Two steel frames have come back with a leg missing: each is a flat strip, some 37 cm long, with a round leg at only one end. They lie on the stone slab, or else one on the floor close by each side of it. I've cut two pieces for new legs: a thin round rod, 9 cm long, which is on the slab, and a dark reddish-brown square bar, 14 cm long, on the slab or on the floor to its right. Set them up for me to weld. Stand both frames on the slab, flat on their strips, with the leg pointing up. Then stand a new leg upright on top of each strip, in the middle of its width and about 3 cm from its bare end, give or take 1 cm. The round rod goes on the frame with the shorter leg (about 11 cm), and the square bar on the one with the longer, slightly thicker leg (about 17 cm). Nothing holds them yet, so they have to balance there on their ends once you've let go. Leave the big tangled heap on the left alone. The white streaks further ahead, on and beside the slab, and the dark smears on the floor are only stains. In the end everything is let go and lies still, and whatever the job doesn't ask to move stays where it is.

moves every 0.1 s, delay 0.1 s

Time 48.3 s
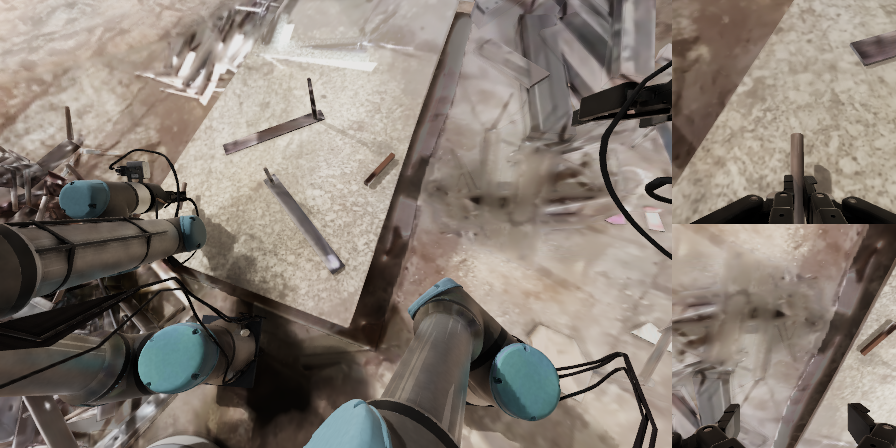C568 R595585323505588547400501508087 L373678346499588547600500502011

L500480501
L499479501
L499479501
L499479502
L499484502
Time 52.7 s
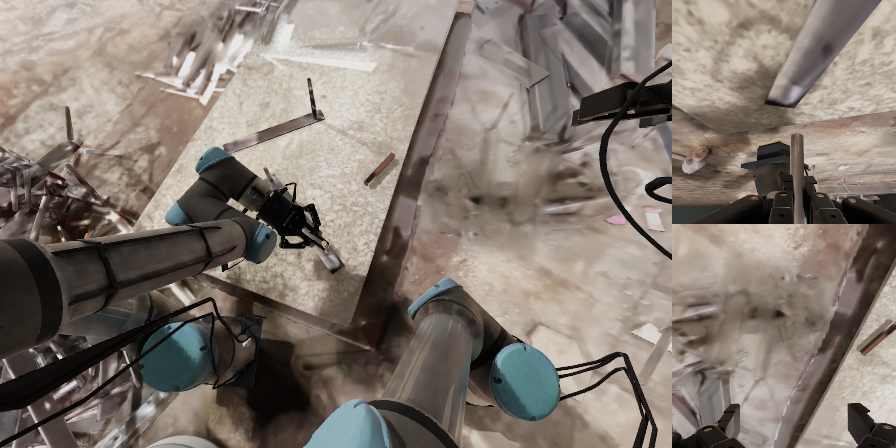C568 R595585323505588547400501508087 L486660298574547452556497583011

L505497495496500501490
L502499497
L501500498
hold
hold
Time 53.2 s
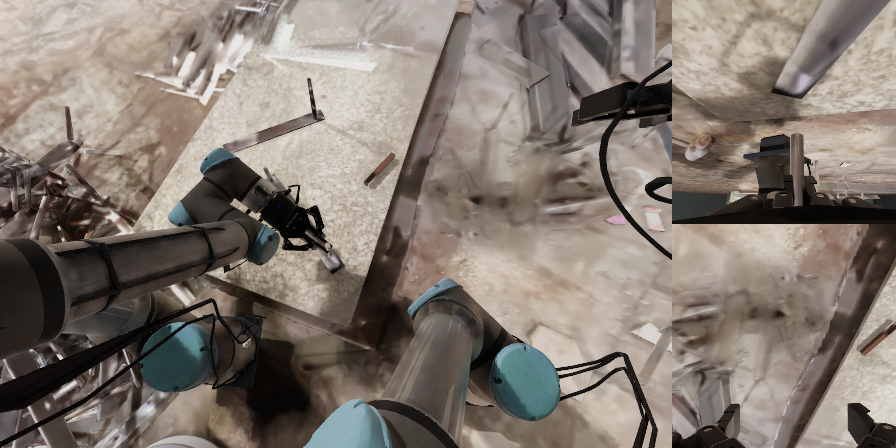C568 R595585323505588547400501508087 L487659296574546451556500583011

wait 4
L500506500
L500512500
L500517500
L500518499
L500518499
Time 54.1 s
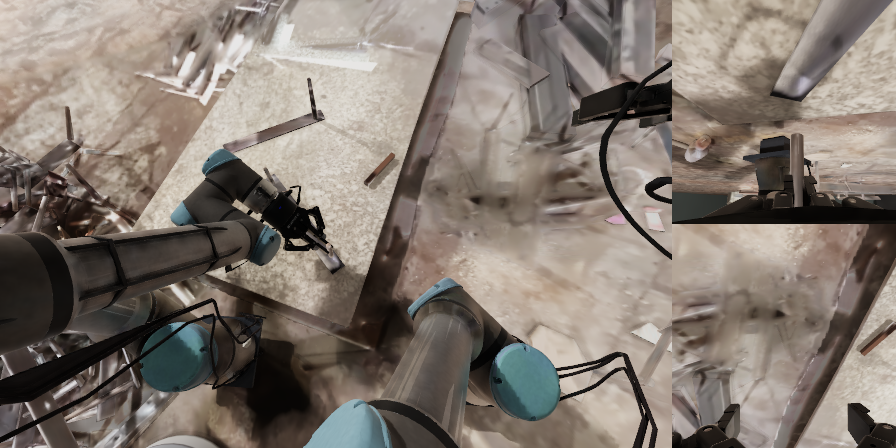C568 R595585323505588547400501508087 L487661297574546451556500583011

L500518499
L500517499
L500517499
L499516499
L499515499
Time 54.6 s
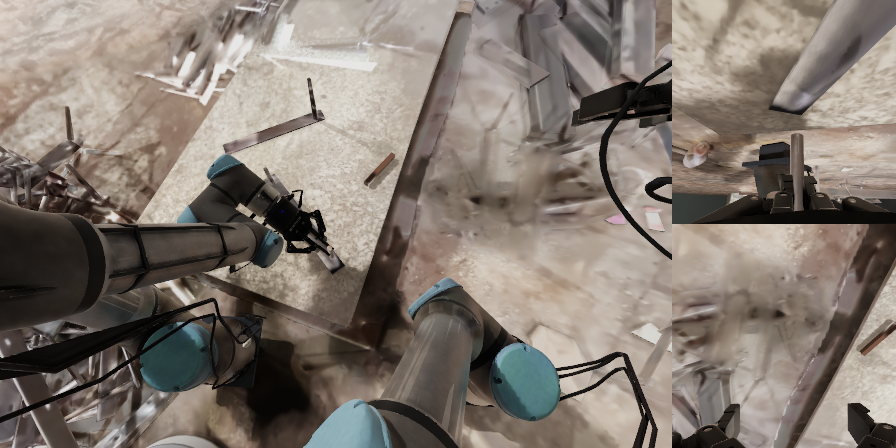C568 R595585323505588547400501508087 L488666297574546451556500583011

L499513499
L499512499
L500511499
L500510499
L500508499
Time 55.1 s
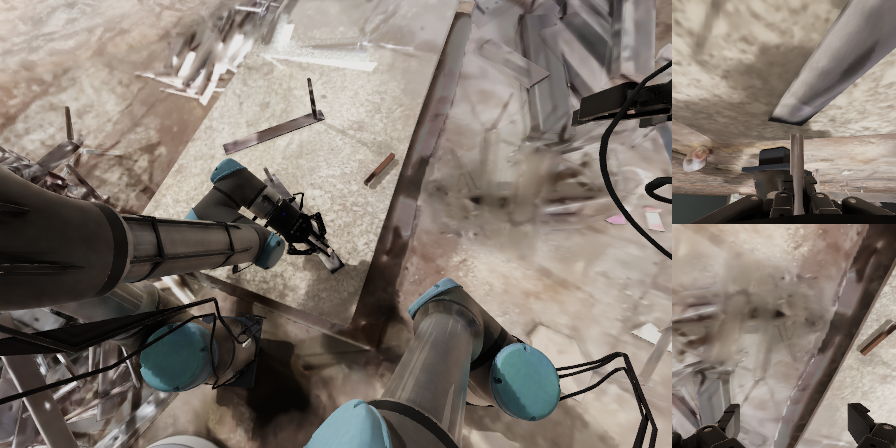C568 R595585323505588547400501508087 L488670297574546451556500583011

L499507499
L499507499
L499506499
L499506499
L499506499
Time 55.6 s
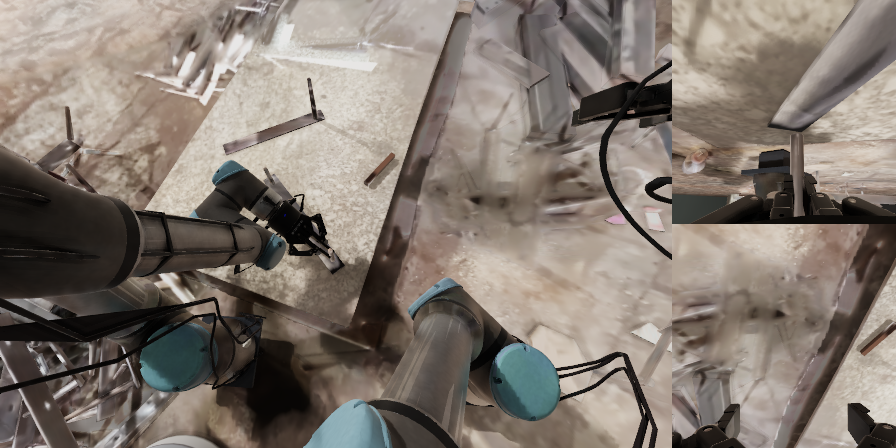C568 R595585323505588547400501508087 L488671297574546451556500583011

L499506499
L499506499
L499506499
L500506499
L500506499
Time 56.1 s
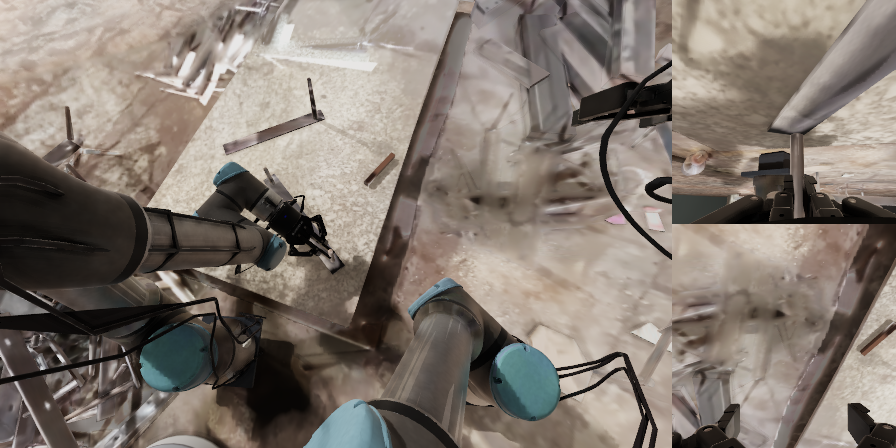C568 R595585323505588547400501508087 L488673297574546451556500583011

L500505499
L499505499
L499505499
L499505499
L499505499
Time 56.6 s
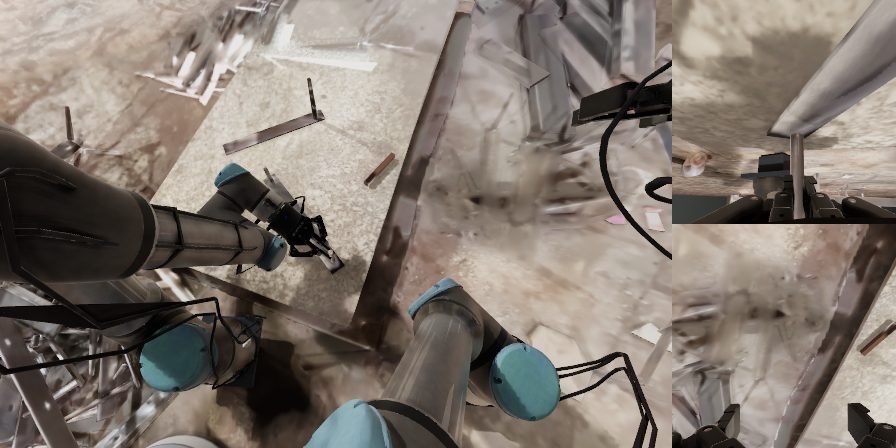C568 R595585323505588547400501508087 L488674297574546451556500583011

L499504499
L499503499
L499502499
hold
hold
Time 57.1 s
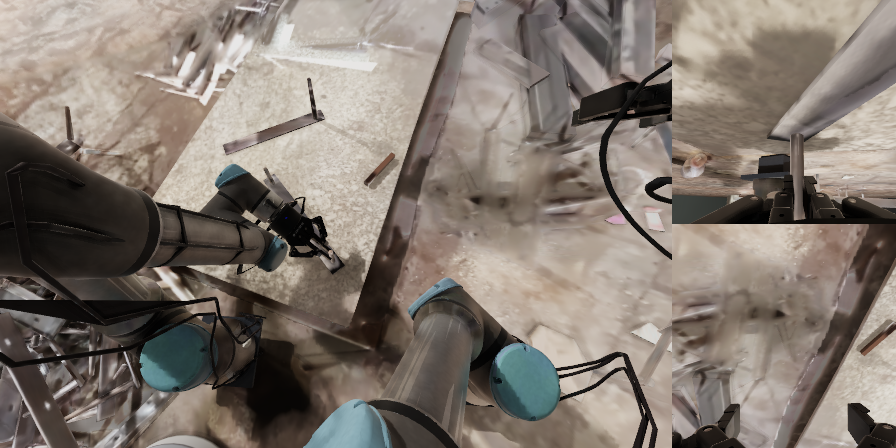C568 R595585323505588547400501508087 L488675296574546450556500583011

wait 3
L500500500500500500537
L500500500500500500537
L500500500500500500537
L500500500500500500537
L500500500500500500532
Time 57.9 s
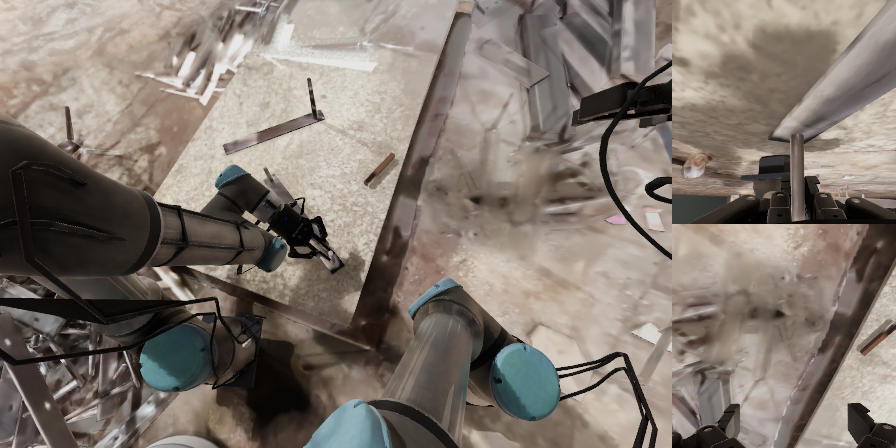C568 R595585323505588547400501508087 L488675296574546450556500583032

L500500500500500500516
hold
hold
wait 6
L496497503500500500540
L492494506500500500540
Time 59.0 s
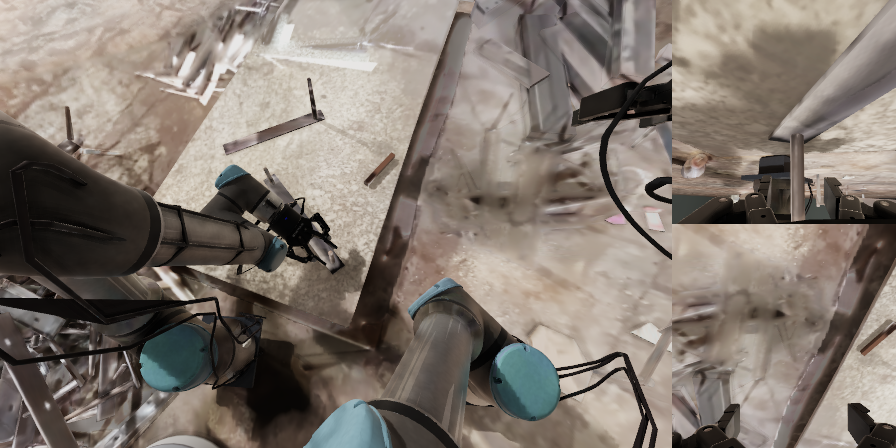C568 R595585323505588547400501508087 L487675296574546450556500583048

L488491509500500500540
L487490510500500499540
L486490511500500499531
L486491510500500499516
L487491510
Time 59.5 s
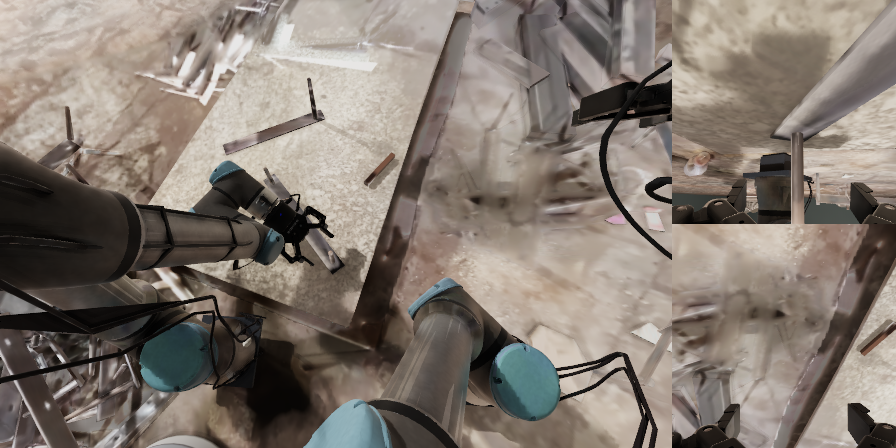C568 R595585323505588547400501508087 L484673299574545450556500583087

L488491509
L489492509
L490492508
L490493508
L491493507
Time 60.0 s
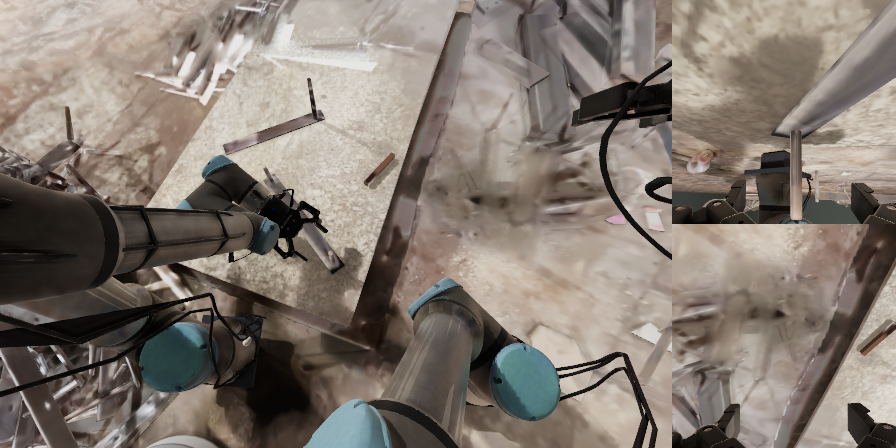C568 R595585323505588547400501508087 L480671301574545450556500583087

L492494506
L493494506
L495495504
L496496504
L496496504
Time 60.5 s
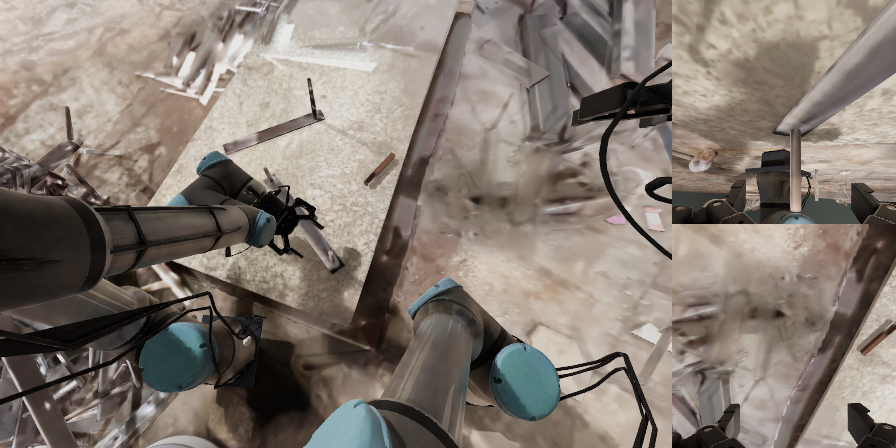C568 R595585323505588547400501508087 L478669302574545450556500583087

L496496504
L496496504
L496497504
L496497504
L497497503
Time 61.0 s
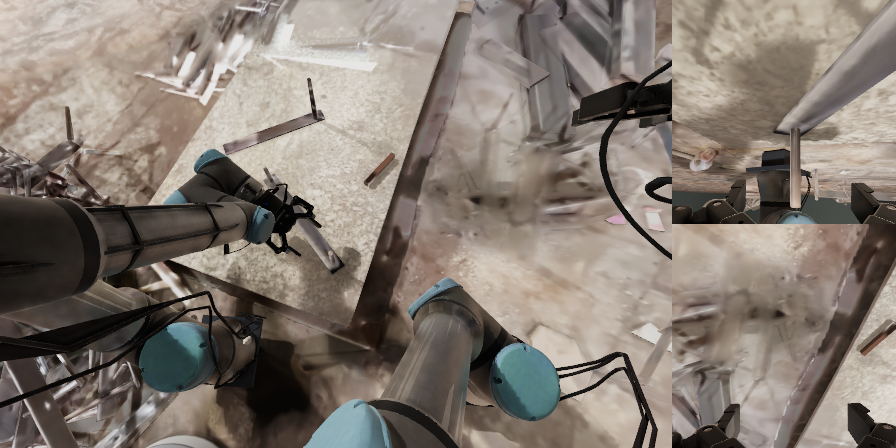C568 R595585323505588547400501508087 L477668303574545450556500583087

L497497503
L497497503
L497497503
L497497503
L497497503
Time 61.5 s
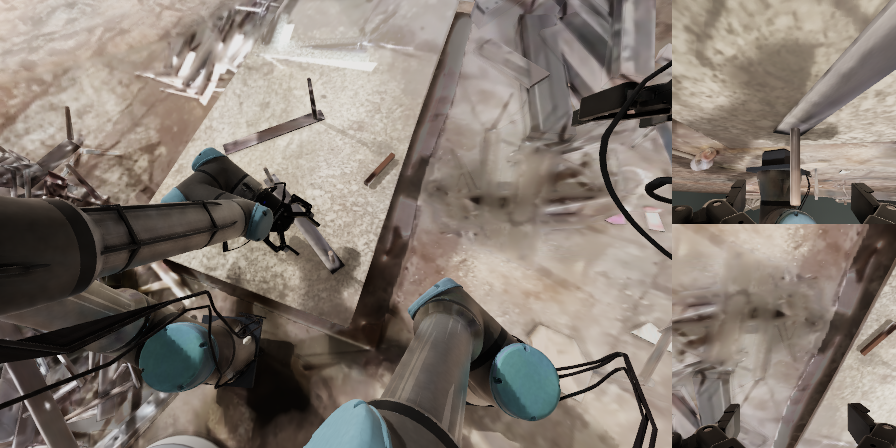C568 R595585323505588547400501508087 L476668304574545450556500583087

L497497503
L497497503
L498497503
L498497503
L499498502
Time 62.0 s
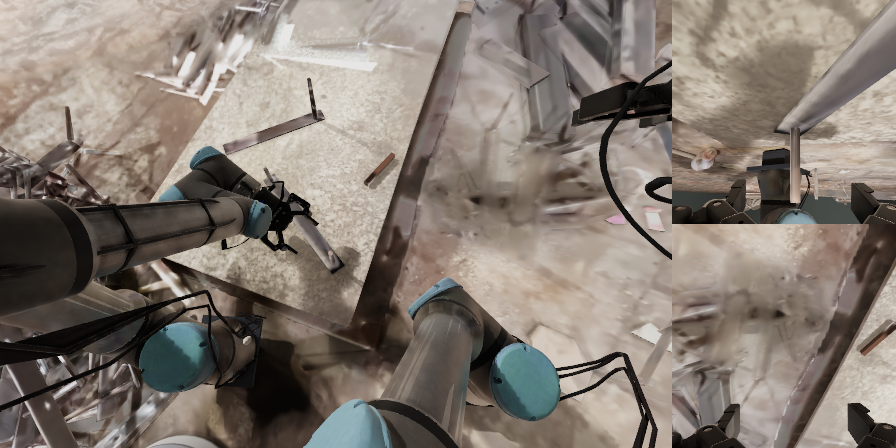C568 R595585323505588547400501508087 L475667304574545450556500583087

L499498502
hold
hold
hold
hold
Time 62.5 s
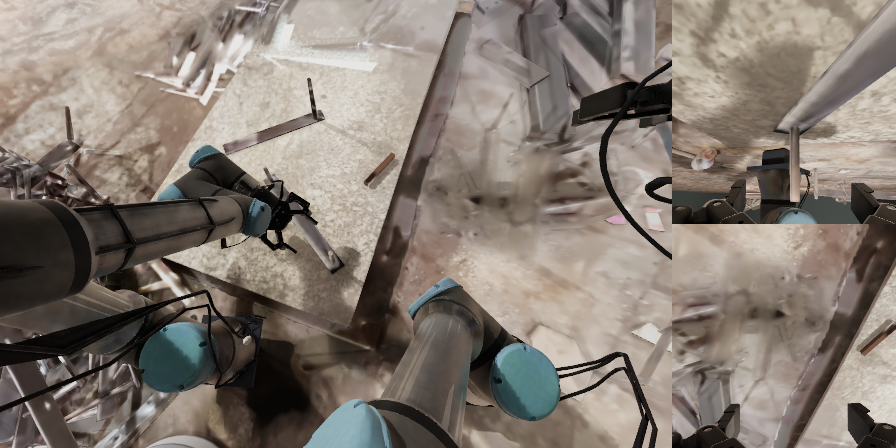C568 R595585323505588547400501508087 L475667305574545450556500583087

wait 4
R500501502500500501500
R499503507498501504500
R498507516496502508500
R495512528493504514500
R492519540490505518500
R487528551486507523500
R481538562482508526500
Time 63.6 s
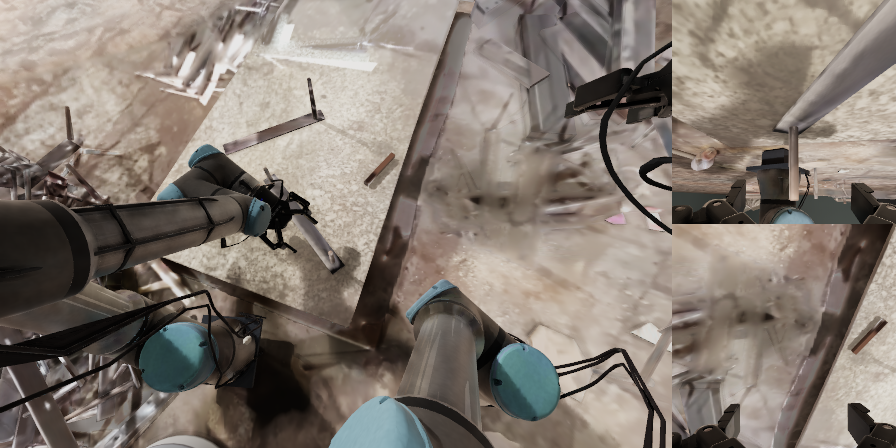C568 R594589330495591542401489512087 L475667305574545450556500583087

R473549571477510528500
R464561578472511528500
R453574582467513527500
R441587583463513524500
R451570563470510517500
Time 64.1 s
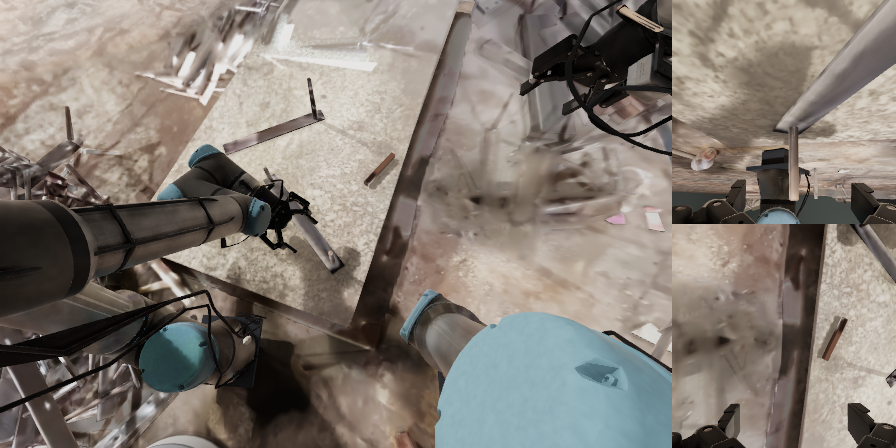C568 R584606353471594518410467529087 L475667305574545450556500583087

R442579559468510515500
R434588554466510512500
R422601552462511510500
R435582539470508507500
R429589533468508504500
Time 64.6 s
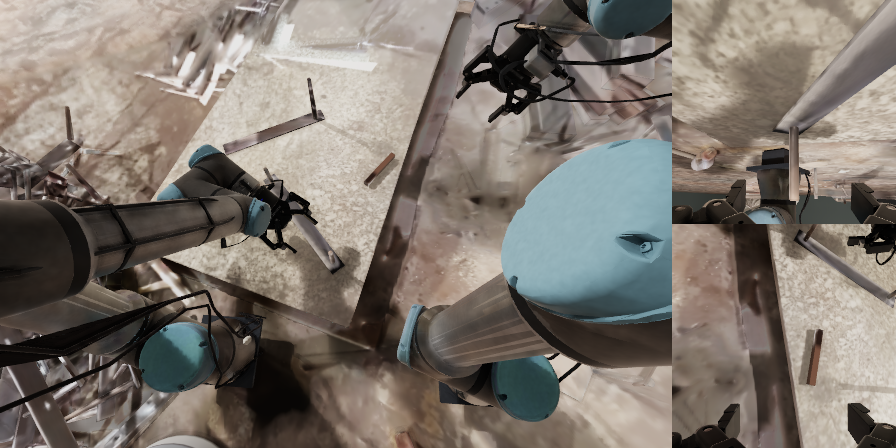C568 R565631370458590489419469550087 L475667305574545450556500583087

R426592526468508501500
R421598520467507499500
R437578513474506498500
R439575507475505497500
R444569502478504496500
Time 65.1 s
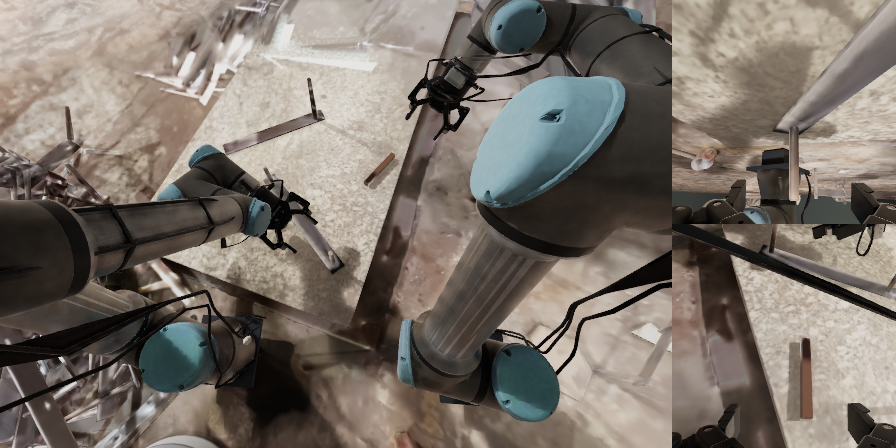C568 R545657377456583465424486563087 L475667305574545450556500583087

R450562499480503496500
R460550498484502497500
R473534498489502498500
R484520499494501499500
R491510499497501499500
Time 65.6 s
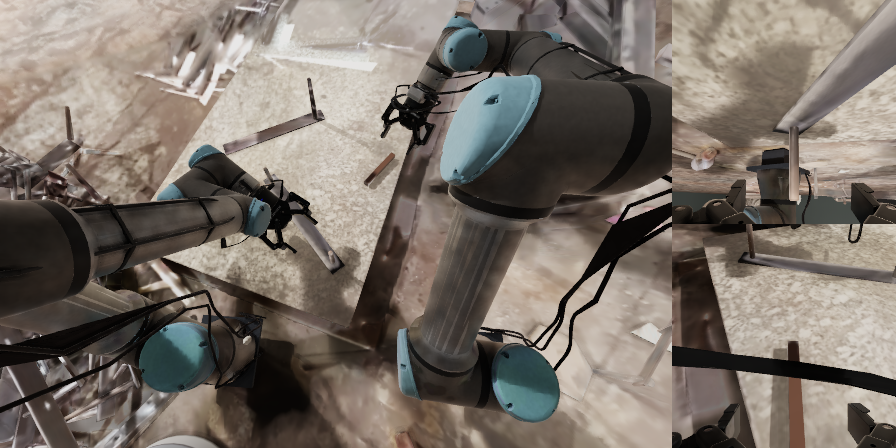C568 R533672377457577453425499566087 L475667305574545450556500583087

R495505500
R497502500
R499502501
R499501501
hold
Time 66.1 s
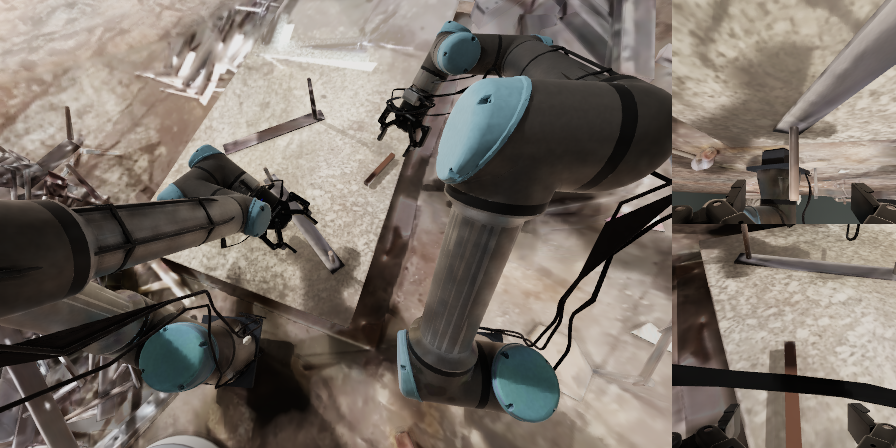C568 R532674377458577452426500567087 L475667305574545450556500583087

hold
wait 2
R498504497500500500460
R496509494500500500460
R494513492500500500460
R493513491
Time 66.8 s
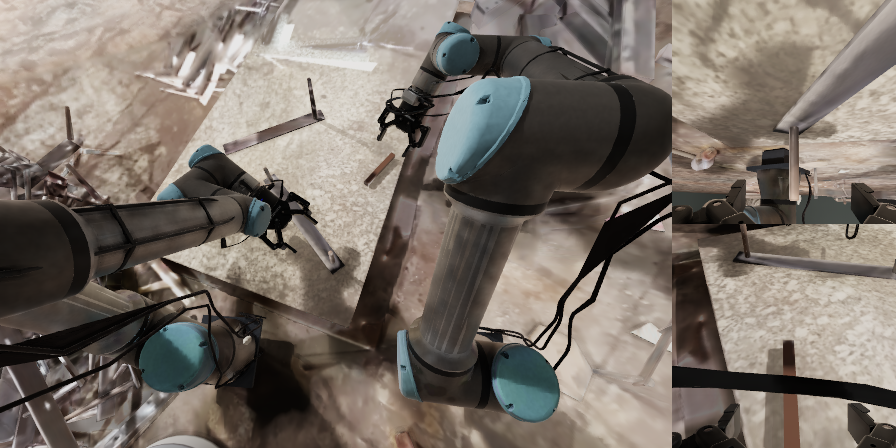C568 R531675376458577452426500567079 L475667305574545450556500583087

R493513491500500500469
R493512491500500500484
R493512491
R494511492
R494510492
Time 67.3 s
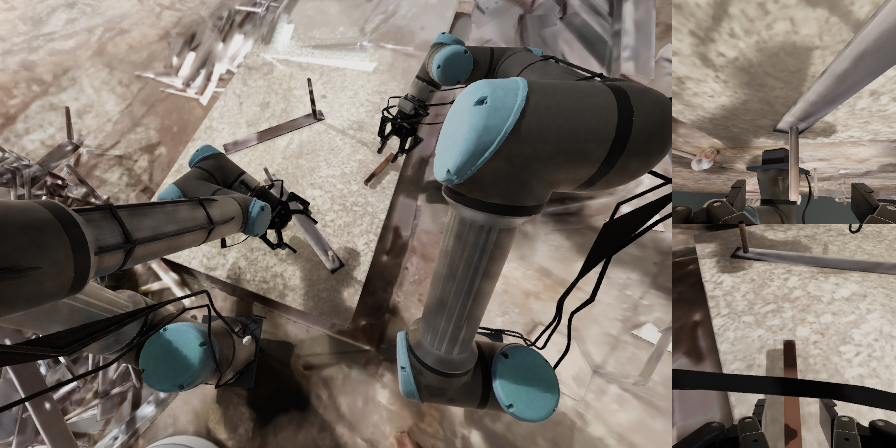C568 R529679374458577452426500567048 L475667305574545450556500583087

R495509493
R495508493
R495507494
R496506494
R496505495
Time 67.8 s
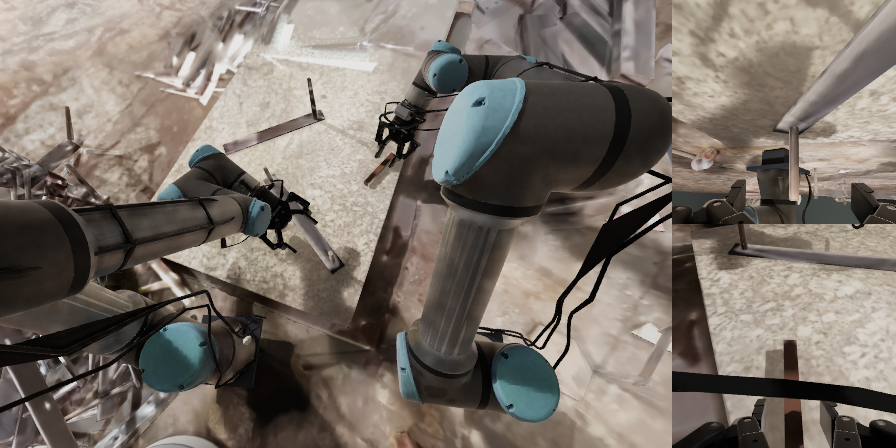C568 R527682372458577452426500567048 L475667305574545450556500583087

R497504496
R498503497
R498503497
R498503497
R498503496
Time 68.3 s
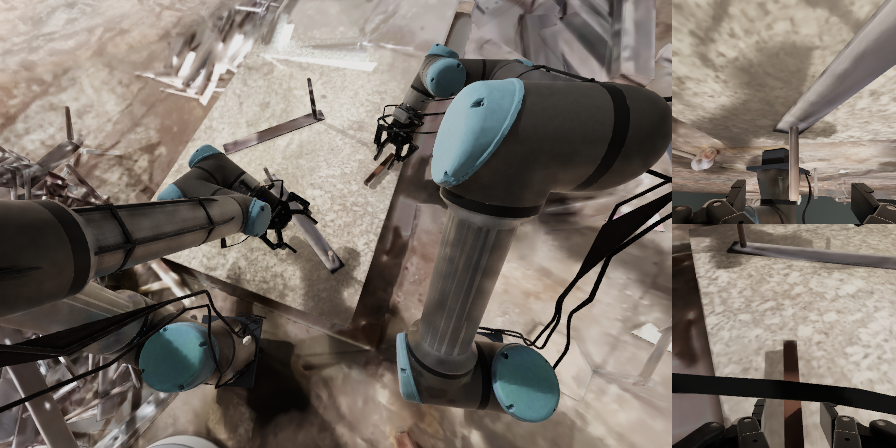C568 R527683372458577452426500567048 L475667305574545450556500583087

R498503496
R498503496
R498503497
R498502497
R498502497
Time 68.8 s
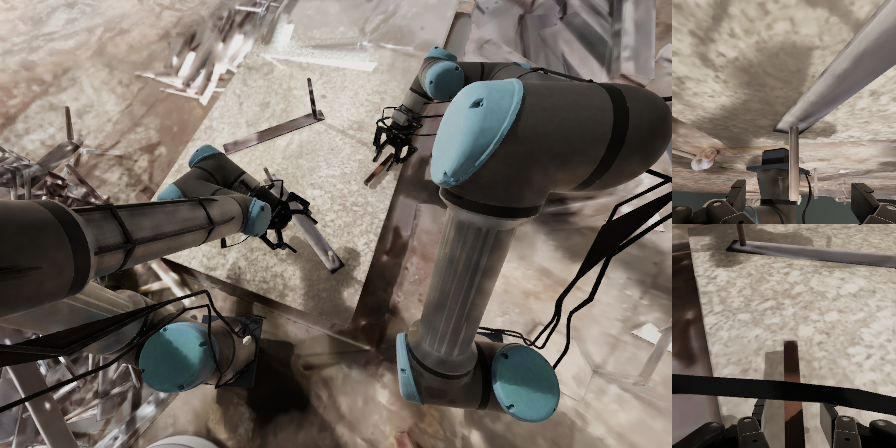C568 R526684371458577452426500567048 L475667305574545450556500583087

R498503497
R498503497
R498503497
R498503497
R498503497
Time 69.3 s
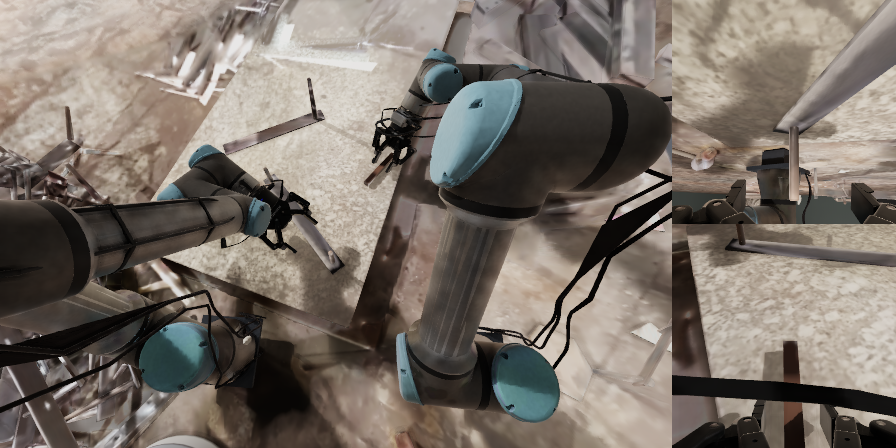C568 R525685370458577453426500567048 L475667305574545450556500583087

R499502497
R499502498
R500501498
hold
hold
R500500499499499500460
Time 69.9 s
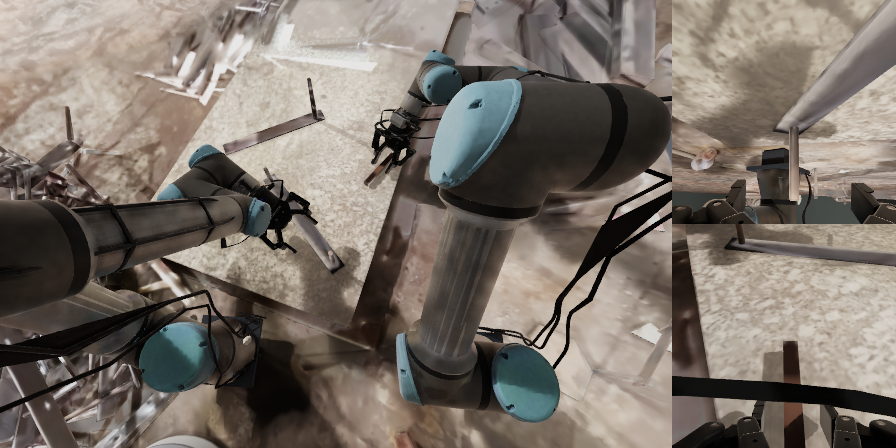C568 R525686370458577453426500567048 L475667305574545450556500583087

R500500499499499500460
R500499499499499500460
hold
R500499501500500500460
R500499501500500500475
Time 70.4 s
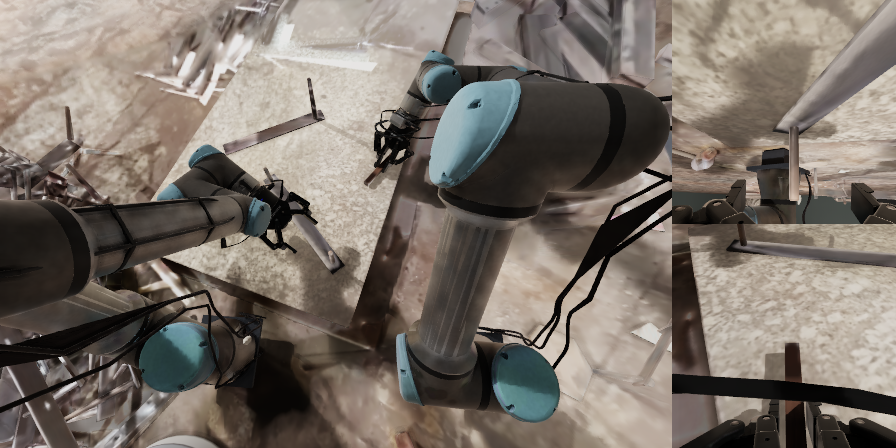C568 R525686369458577451425501566016 L475667305574545450556500583087

R500499501500500500483
R500499501500500500483
R500499500501500500483
R500498500
R500493500
R500486499
R500481500
R500481499
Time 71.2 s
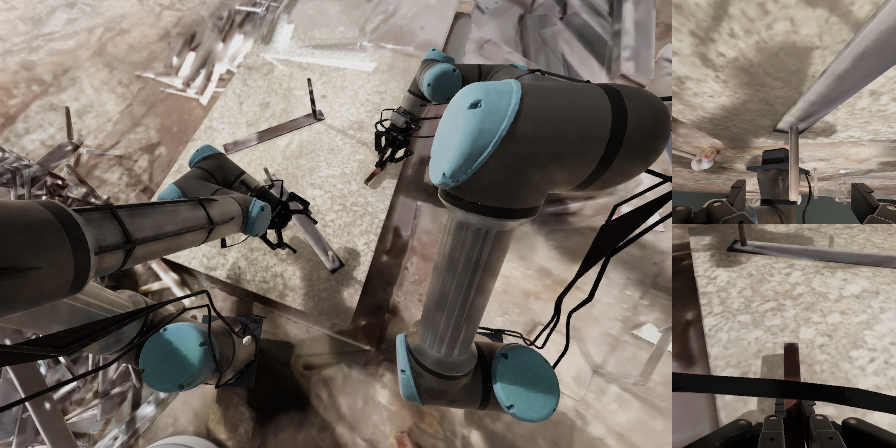C568 R525684370458577452425500566016 L475667305574545450556500583087

R500479500
R500477501
R500476501
R500474501
R500474501
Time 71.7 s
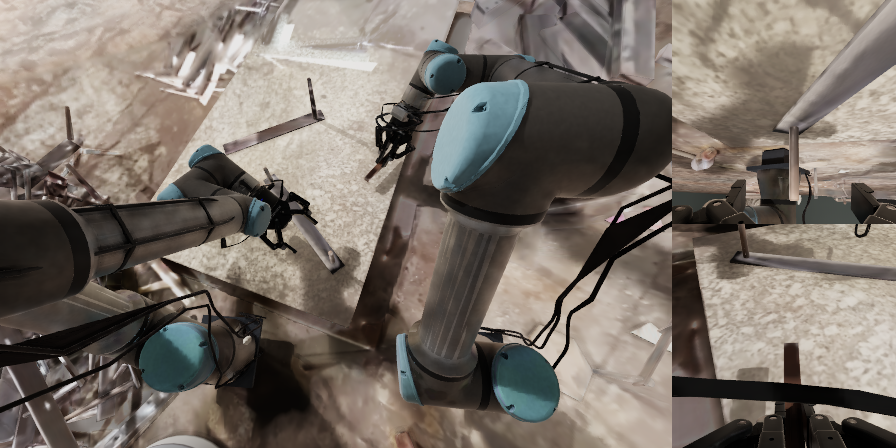C568 R525678369458577452425501566016 L475667305574545450556500583087

R500478501
R500478501
R500478500
R500478500
R500483500
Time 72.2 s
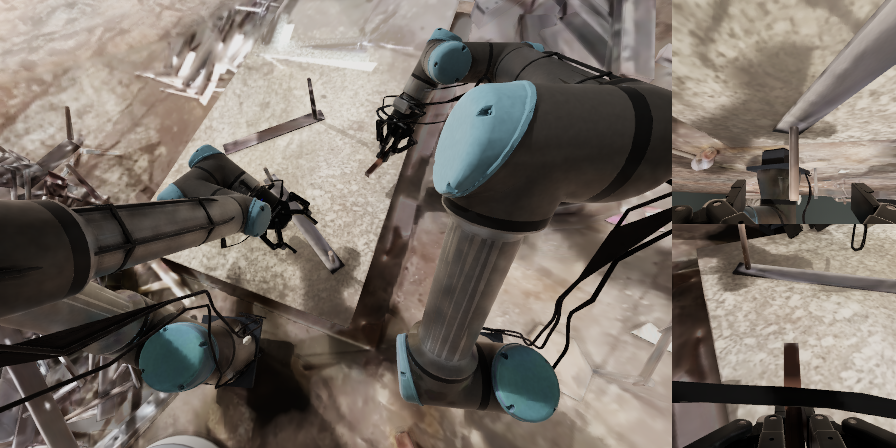C568 R525671369458577452425501566016 L475667305574545450556500583087

R500488501
R500492501
R500495501
R500497501
R500498500
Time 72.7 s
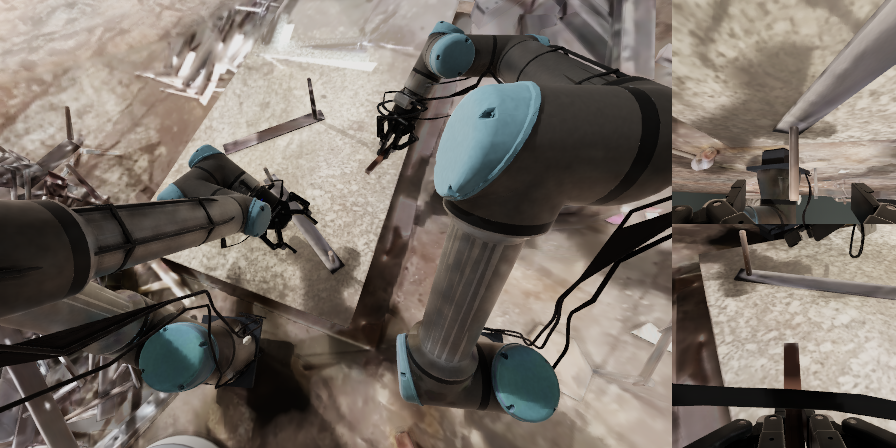C568 R525669369458577452425500566016 L475667305574545450556500583087

hold
hold
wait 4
R497502503501499501490
R490505511506496503490
R477509523513490505490
